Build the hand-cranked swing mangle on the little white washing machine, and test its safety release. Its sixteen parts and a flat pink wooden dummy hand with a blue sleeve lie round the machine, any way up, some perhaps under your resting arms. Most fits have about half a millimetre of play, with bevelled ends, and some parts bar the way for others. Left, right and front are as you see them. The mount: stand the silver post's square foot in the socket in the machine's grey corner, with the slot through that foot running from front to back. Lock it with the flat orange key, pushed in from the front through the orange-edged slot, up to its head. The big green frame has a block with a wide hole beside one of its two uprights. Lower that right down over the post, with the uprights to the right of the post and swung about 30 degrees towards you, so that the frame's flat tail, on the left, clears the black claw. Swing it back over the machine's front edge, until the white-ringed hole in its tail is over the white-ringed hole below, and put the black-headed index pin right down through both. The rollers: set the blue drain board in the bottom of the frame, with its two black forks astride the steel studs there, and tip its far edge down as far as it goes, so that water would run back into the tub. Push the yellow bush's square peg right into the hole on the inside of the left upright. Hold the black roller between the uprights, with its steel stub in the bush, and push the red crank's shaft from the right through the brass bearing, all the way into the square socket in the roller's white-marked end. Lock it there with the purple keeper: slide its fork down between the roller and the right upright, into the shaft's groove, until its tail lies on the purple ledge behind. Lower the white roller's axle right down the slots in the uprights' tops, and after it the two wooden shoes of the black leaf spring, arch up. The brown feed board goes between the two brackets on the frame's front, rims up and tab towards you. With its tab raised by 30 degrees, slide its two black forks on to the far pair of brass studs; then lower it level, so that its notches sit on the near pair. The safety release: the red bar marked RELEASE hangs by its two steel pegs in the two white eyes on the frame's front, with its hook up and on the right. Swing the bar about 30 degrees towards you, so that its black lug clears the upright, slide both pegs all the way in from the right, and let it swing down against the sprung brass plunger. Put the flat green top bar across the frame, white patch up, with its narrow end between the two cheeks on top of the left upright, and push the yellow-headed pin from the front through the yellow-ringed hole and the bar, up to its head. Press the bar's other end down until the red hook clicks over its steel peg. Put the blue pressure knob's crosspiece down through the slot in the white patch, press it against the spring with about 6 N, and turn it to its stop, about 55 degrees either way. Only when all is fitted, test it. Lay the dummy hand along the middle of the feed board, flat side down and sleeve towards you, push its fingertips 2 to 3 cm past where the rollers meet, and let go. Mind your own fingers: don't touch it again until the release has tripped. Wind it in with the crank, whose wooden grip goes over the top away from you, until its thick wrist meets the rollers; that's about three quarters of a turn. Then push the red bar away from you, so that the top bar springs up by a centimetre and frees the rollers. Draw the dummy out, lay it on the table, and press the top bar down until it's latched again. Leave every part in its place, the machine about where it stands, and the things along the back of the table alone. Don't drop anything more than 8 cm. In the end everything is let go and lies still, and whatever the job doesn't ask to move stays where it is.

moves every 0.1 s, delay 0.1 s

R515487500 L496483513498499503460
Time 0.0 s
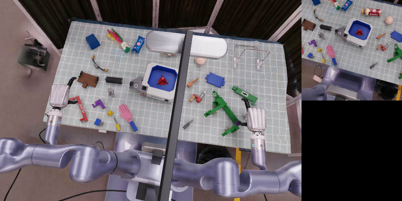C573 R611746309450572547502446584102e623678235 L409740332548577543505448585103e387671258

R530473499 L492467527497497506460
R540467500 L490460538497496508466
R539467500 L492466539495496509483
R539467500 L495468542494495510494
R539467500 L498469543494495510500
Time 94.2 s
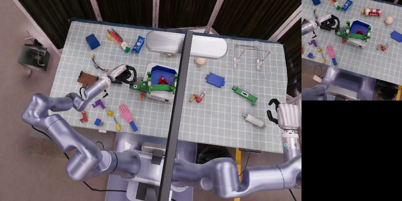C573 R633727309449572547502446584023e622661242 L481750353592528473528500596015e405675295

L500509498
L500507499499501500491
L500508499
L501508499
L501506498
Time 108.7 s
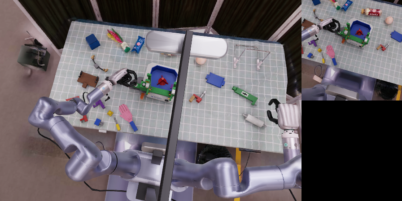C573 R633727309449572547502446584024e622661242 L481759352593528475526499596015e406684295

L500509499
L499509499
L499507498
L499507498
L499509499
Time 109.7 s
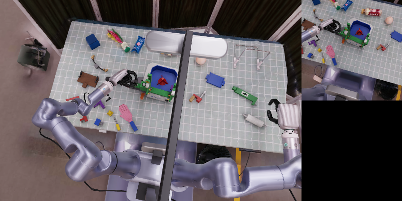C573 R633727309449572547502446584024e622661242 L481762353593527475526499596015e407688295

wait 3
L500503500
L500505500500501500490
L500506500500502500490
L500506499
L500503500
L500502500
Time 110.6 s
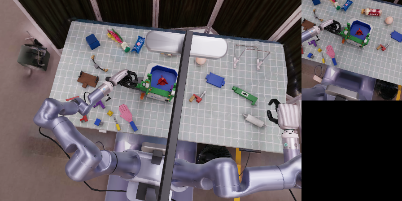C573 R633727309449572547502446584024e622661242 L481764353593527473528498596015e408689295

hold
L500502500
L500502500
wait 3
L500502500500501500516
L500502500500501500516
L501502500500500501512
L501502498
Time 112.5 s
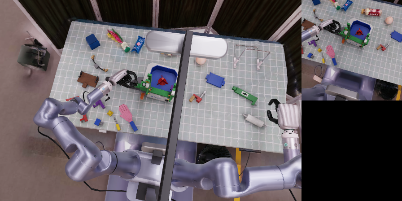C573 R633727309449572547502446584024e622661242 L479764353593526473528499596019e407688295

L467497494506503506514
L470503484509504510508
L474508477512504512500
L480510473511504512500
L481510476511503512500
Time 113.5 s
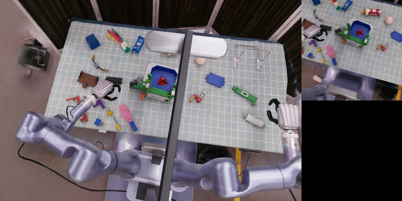C573 R633727309449572547502446584024e622661242 L456770337570570484543478588030e396685281

L490505486511499513500
L490505488510498513500
L492505489509498512500
L498503492505499507500
L498502494504499506500
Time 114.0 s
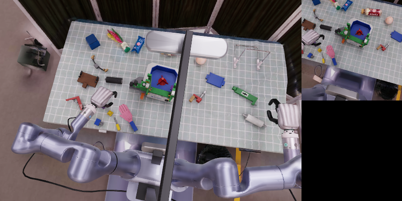C573 R633727309449572547502446584024e622661242 L450773330550587499548473584030e392687272

L497502494506499509500
L498503493505498508500
L500502496503499504500
L500502496503499504500
L498502495504499508500
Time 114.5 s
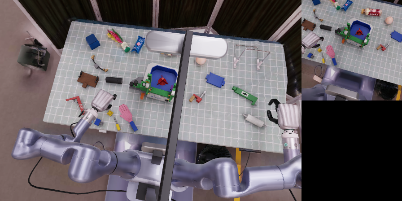C573 R633727309449572547502446584024e622661242 L448774328538592507550473582030e391689267

L499503494504498508500
L499502496503498506500
L501501497
hold
L502500500
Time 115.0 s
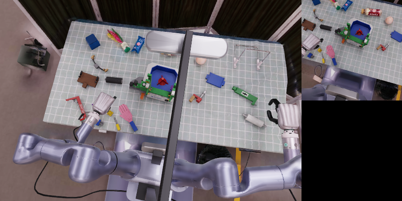C573 R633727309449572547502446584024e622661242 L447775326527595512551475582030e391691264

L502499500
hold
hold
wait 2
L500503496502499508500
L499507491503498516500
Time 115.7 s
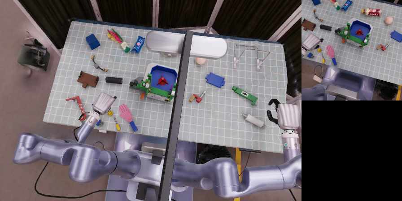C573 R633727309449572547502446584024e622661242 L447775326524596514552475582030e392692263

L503508487502497517500
L502508487503497517500
L503507488503497516500
L502507487503497517500
L503507487503497517500
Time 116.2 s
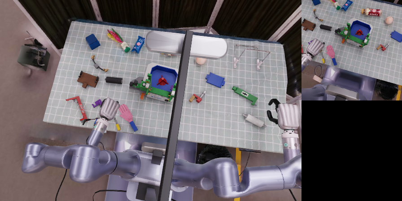C573 R633727309449572547502446584024e622661242 L447778321489597521556488582030e395702256

L503508487503497517500
L502509488503497516500
L501510488503497516500
L499513495502499509500
L498513501
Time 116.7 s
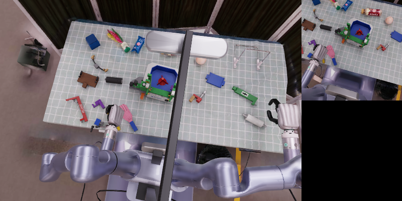C573 R633727309449572547502446584024e622661242 L447783315459588525554501584030e404715248

L495511504
L498508503
L499506503
L500505503
L500506503
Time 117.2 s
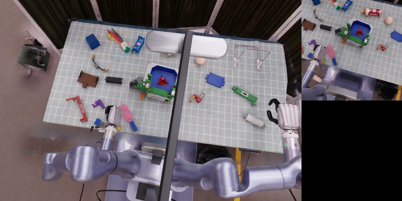C573 R633727309449572547502446584024e622661242 L444788316458587526554501584030e405716249

L500506502
L499506502
L501503502
L502501501
L503500501
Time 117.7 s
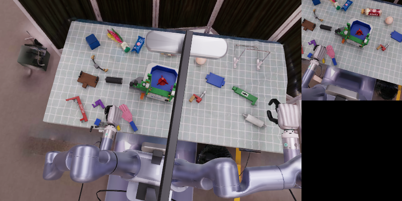C573 R633727309449572547502446584024e622661242 L443790317458587526554501584030e406717250

L502500501500500500467
L502500501500500500467
L502501500500500500490
L502500500500500500491
L502500500500500500491
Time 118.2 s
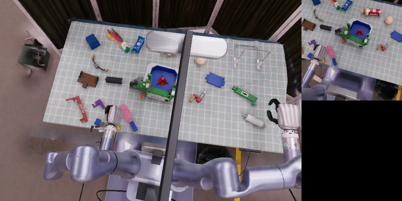C573 R633727309449572547502446584024e622662242 L443790317457587526553501585015e406717250

hold
hold
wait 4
R485497504503496500521 L500490500
R471493507505492501521 L500479500
R465492509506490502513 L498476500
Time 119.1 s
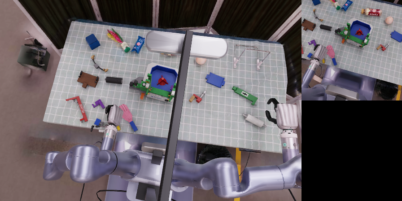C573 R630726310448571547499444583033e622662242 L444787317458587526554501584015e405716250

R467491510506490501505 L497481503498502497491
R466491510506490501500 L498485506496504494491
R465491510507490501500 L498485508495505494491
R478495506504493501500 L500491505497503496491
R477495505504493501500 L502494505496504495491
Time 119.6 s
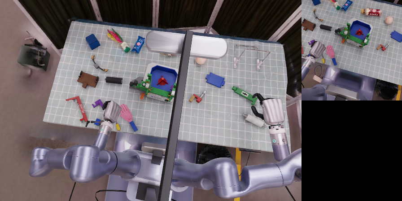C573 R614722314439566545486436576038e622665245 L444778319466591523557501582015e397706254

R471492507505491501500 L507494506494506492491
R464490509506489502500 L506490510494507493491
R479494506504494501500 L504494505496504496491
R478495505504494501500 L504494505496504496491
R471493506506491500500 L509492505494505492491
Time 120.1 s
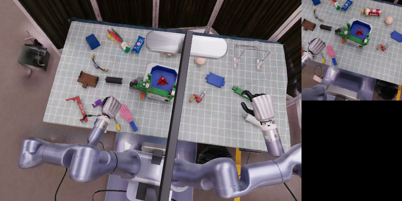C573 R601719317433562541478430568038e622667248 L447775322478596517564501577015e392695261

R463490508507489501500 L509488508494507492491
R478494505504494501500e500504501 L505494504497505496491
R478494504504493501500e500504500 L505493505497505496491
R472494505505492501500 L511490504494505492491
R465492507506489501500 L511486508495507493491
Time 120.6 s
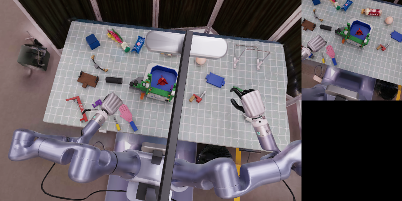C573 R587715320427557536469424557039e622669251 L451772324493599508570499572015e390684267

R478495504503493501500 L507492504497505496491
R478494504504494501500 L506492504497505496491
R471493506506491501500 L512489503494506493491
R463491507507488501500 L513485507495508493491
R464491506507489501500 L514485505495508492491
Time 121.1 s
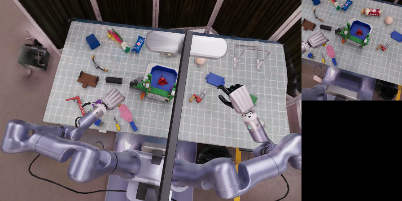C573 R573712322421553530462419545039e620672257 L457766326508600498576496565015e391673273

R464491505506489501500 L513485505495508493491
R465492506506489501500 L514485504495508493491
R465492506507489500500 L515484504495508493491
R464492505507489501500 L516483503495508493491
R465492505506489501500e491510515 L515483504496507493491
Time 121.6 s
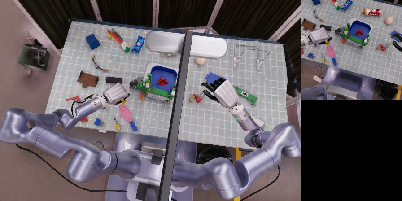C573 R555707325415549520456414527039e616676266 L466758327523596484581490557015e394664280

R465493505506489501500 L516483503495507492491
R465493505507489501500 L518481502495508492491
R466493504507489501500 L517481503496508492491
R466492504507489500500 L518481502495507492491
R464492504507488501500 L519481501494508491491
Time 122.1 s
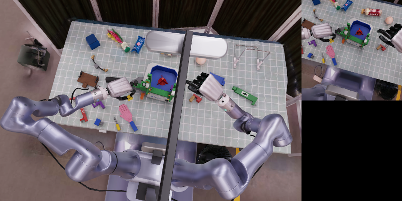C573 R538704328412546509454411509039e610680275 L475749329536589470585482549015e400659288

R467493504507489501500 L519481501495508491491
R481496502504494500500 L521480501494508491491
R494498500 L524476500493508490491
L520480500495507492491
L519481499495507492491
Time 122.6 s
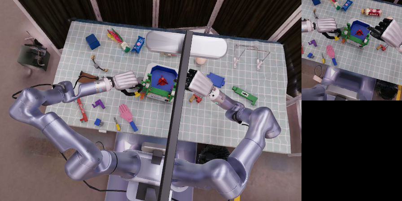C573 R528701329411545502455411497039e604683282 L485738330546577455587472541015e406659295

L522478500493507491491
L521479500494507491491
L521479500495507491491
L523476499493507490491
L522477499494507491491
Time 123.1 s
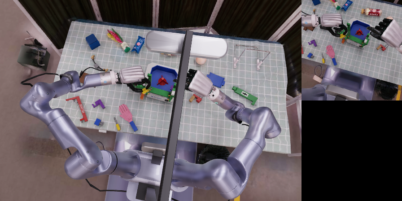C573 R528701329411546502454411497039e604683282 L495727330552562441586463536015e412663301

L522478500495507492491
L523476501494507491491
L523476500494507491491
L513487500497504495491
L511490500498503496491
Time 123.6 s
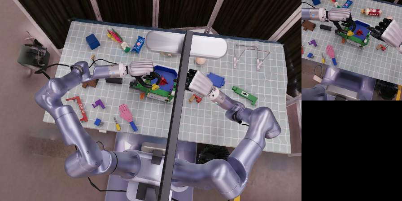C573 R528701329411546502454411497039e604683282 L506716331553548430583454531015e419667307

L512488500497503495491
L514487499497503495491
L511490500498503497491
L508492500498502497491
L507493499498502497491
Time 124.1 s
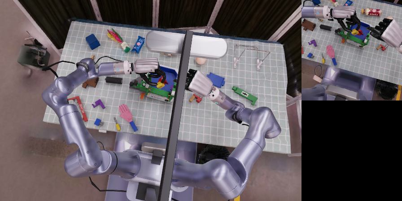C573 R528701329411546502454411497039e604683282 L511711331553541426581450530015e423670309

L506495499498502498491
L506494500
L506494500499501498491
L506494500499501498491
L504497500
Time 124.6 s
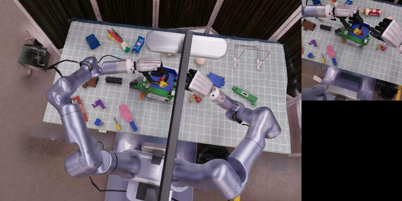C573 R528701329411546502454411497039e604683282 L514709331552537424580448529015e425671310

L502498500
hold
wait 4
R491505501
R484508501499499501500
R485508501
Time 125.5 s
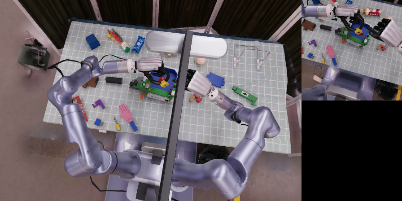C573 R525703329411546501454411497039e603684283 L515708331552537423580447529015e426672310

R488506502
R489505502500499500500
R490504501
R492503501
R495503501
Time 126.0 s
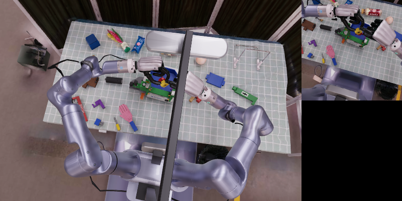C573 R520706329411546499454411497039e600687284 L515708331552537423580447529015e426672310

R495502501
R494502501
R493503501
R495502500
R497501501
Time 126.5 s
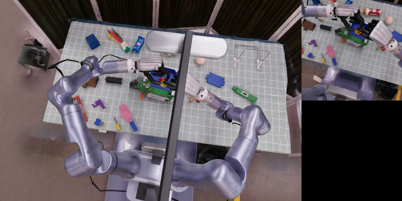C573 R518707329411546499454411497039e598688285 L515708331552537423580447529015e426672310

hold
R500500501500500501464
R500499501500500501464
R501499501500501500485
R501500501500501500486
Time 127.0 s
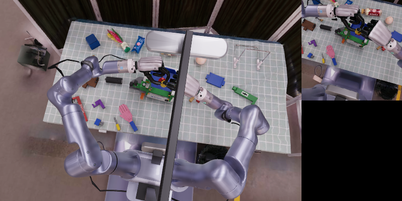C573 R517707329411545498455411497026e598689285 L515708331552537423580447529015e426672310

R501500501500500500486
R501500501500500500486
hold
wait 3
L499500500500501500515
L499500500500501500515
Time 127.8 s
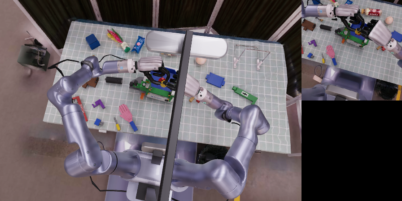C573 R517707329411545498455411497026e598689285 L515708331552537423580447529015e426672310

L500500499500500500510
hold
hold
hold
L496499505
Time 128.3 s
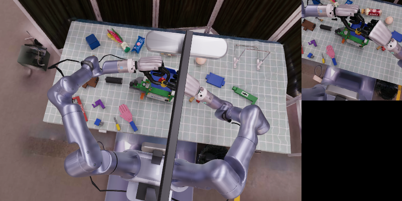C573 R517707329411545498455411497026e598689285 L515708331552536423580447529018e426672310

L493496509
L493495512
L494496510
L495497508
L496498505
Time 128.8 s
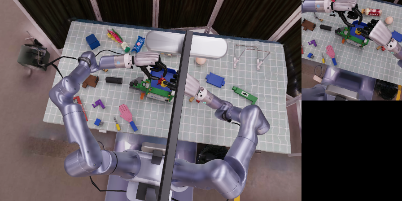C573 R517707329411545499455411497026e598689285 L512705337552537423580447529018e427673311

L496498505
L496499505
L497499504
L497499504
L498499503
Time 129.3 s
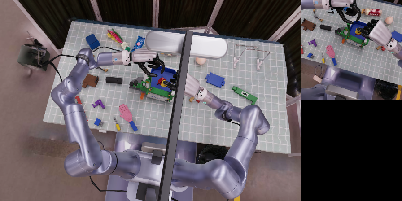C573 R517707329411545499455411497026e598689285 L509704340552537423580447529018e428674311

hold
hold
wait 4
R499502500504500497490 L485502500501495502500
R498503500508499493490 L471505500503489503500
R497503499509497491490 L462505504503486504500
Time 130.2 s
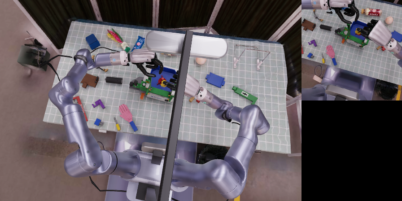C573 R517708330412548501452412494026e598688286 L506705339555539426579448531018e425672310

R498504500509497490490 L463505503502487504500
R498505500510498490490 L463505503503487505500
R498506500510498491490 L464505502502487505500
R497506499509498491490 L464504503502486504500
R497506499509498490490 L463505503503486504500
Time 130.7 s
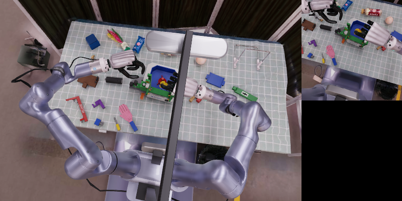C573 R516710329421560507440424477026e596683288 L488707339566547442574451546018e409661299

R498506500509498490490 L464506502503487504500
R498506500509498491490 L464506502502487504500
R498507500509497491490 L463505502502487504500
R498507500509497490490 L463505502503487505500
R498507500510498490490 L464505501503487505500
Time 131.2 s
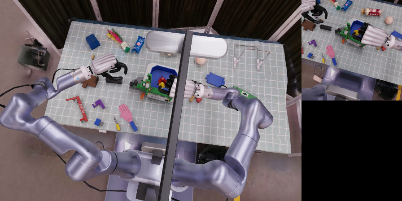C573 R514713329431571515430439463026e595678289 L470710340574555460566454559018e401655288

R498507499509498491490 L463505501502487504500
R497507499508498491490 L464506501502487504500
R497507500509498490490 L464505501503487504500
R498507500510498490490 L464505500503487504500
R498507499509498491490 L464505500503487504500
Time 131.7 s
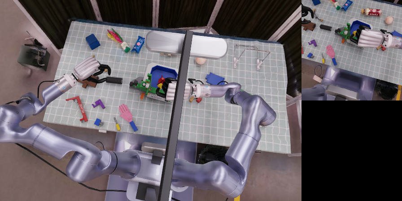C573 R513716329442577526423459452026e594671291 L452713340576562480555455570019e396651278

R498508499509498491490 L464505500503487504500
R498508500509498490490 L464505501503486504500
R498508500509498490490 L465505501502487504500
R498507500509498491490 L464505500502487504500
R498508499509498491490 L463505500503487504500
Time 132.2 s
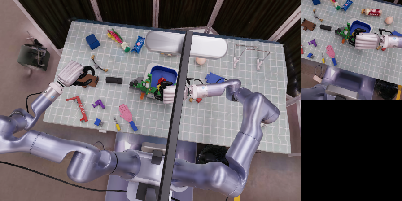C573 R512720329454580538420480444026e592664291 L434716340573568500541455579019e393650270

R499508499509498491490 L464505500503487504500
R499509499509498490490 L465505500503487504500
R498509500509498490490 L464506500503487504500
R498508500509498491490 L465506500503488504500
R498508500509498491490 L465506500503487504500
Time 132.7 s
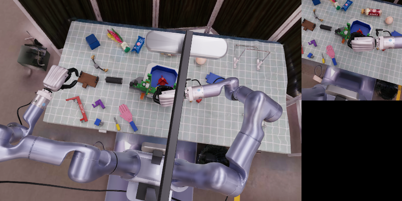C573 R510724328465579550421503439026e590657291 L416719340565573520527453584019e391651264

R499509500509498490490 L464505500503487504500
R498509500509498490490 L466505500503487503500
R498509499509498490490 L465505500503487504500
R498509499509498491490 L464505500503487504500
R499509500509498491490 L465505501503487504500
